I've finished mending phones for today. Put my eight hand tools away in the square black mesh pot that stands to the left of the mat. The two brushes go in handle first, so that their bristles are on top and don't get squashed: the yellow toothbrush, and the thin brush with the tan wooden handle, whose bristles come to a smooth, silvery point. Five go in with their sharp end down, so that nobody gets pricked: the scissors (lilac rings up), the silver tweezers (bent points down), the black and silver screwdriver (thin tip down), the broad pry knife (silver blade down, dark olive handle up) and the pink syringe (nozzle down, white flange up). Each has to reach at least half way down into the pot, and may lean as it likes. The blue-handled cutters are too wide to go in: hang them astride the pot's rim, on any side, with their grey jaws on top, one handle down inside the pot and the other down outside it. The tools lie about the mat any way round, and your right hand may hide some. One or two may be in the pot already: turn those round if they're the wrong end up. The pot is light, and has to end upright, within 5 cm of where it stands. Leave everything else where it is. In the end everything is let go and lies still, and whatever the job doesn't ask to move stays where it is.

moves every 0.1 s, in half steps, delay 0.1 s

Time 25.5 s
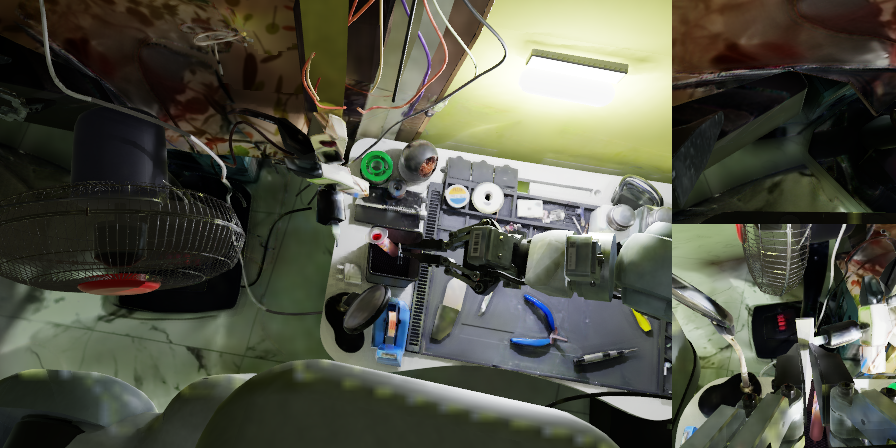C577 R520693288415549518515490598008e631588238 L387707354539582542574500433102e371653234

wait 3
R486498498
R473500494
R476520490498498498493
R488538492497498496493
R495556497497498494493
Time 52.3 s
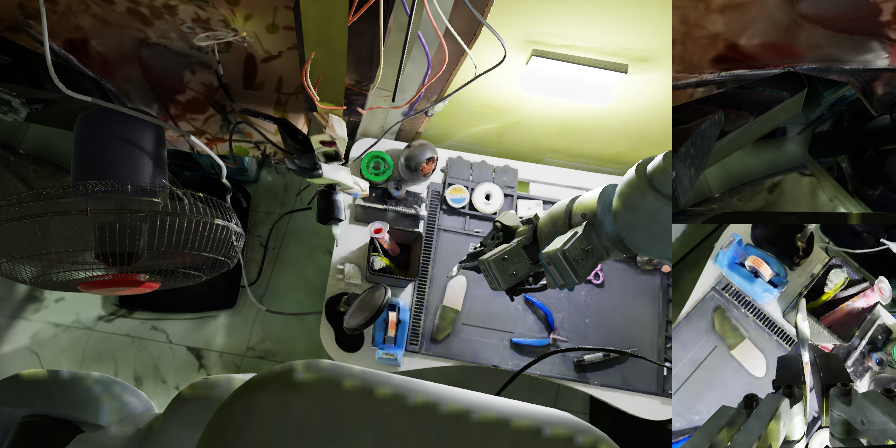C577 R541702285452588498450474583007e638605228 L387707354539582542574500433102e371653234

R461468523489520528494
R467476522487522529494
R471480519487522531494
R476486516487522531494
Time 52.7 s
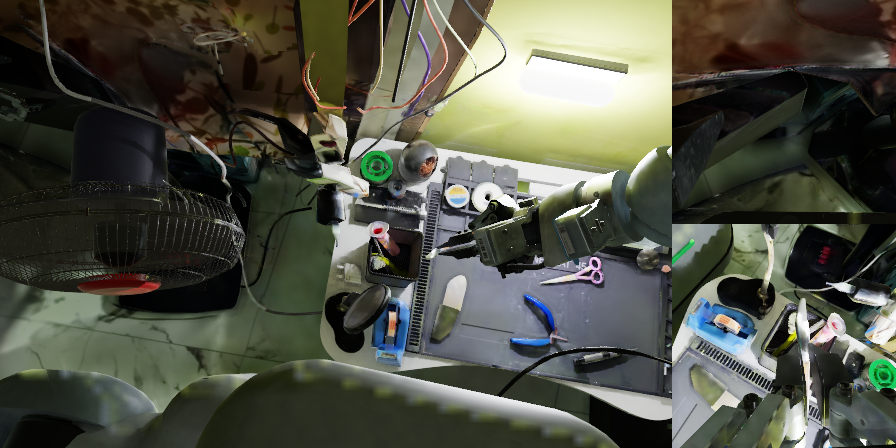C577 R532696288434575498468474591007e639607227 L387707354539582542574500433102e371653234

R478488514487522529494
R480492513487522529494
R482494511485522529494
R485498509485522529494
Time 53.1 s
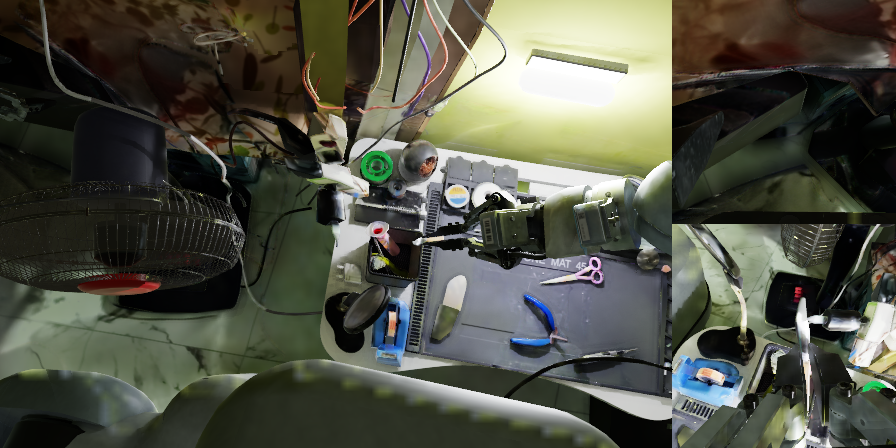C577 R527692290419559503488478597007e640611225 L387707354539582542574500433102e371653234

R483498509487522529494
R493502505491512518494
R492504503492510515494
R489502508491514518494
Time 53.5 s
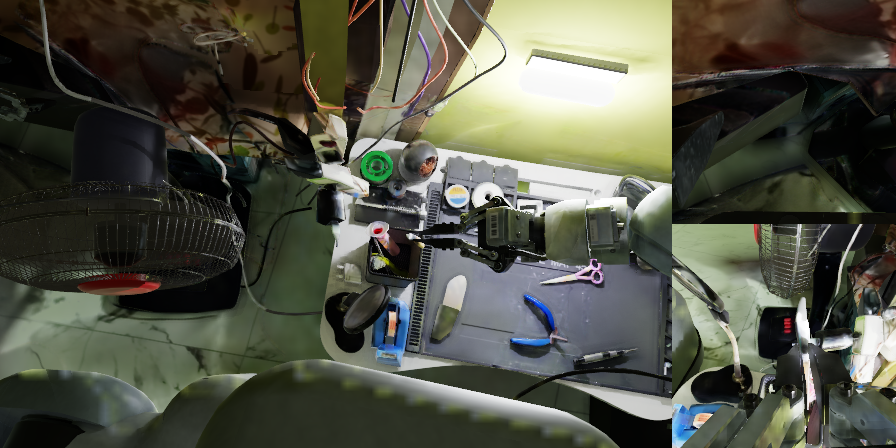C577 R524692292411545509502485599007e640615223 L387707354539582542574500433102e371653234

R488504504489514518494
R490504504492510515494
R491506506494508513494
R488508504494508511494
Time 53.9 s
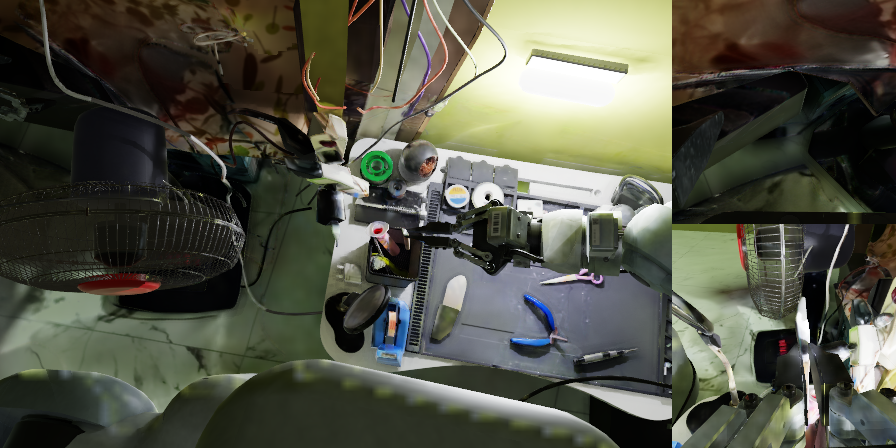C577 R521692293407534514512491599007e640617224 L387707354539582542574500433102e371653234

R490506504495508509494
R496504501497504505494e498494512
Re498490511
hold
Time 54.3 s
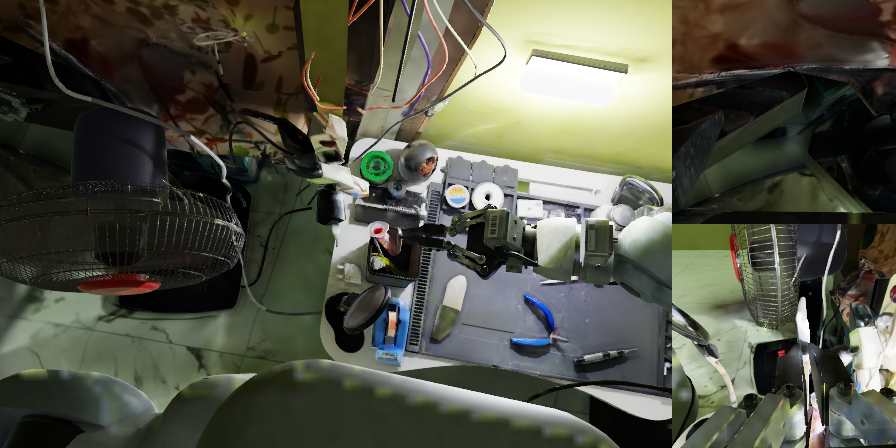C577 R520692293406530516516495599007e640618225 L387707354539582542574500433102e371653234

R501500504
R501500504
hold
hold
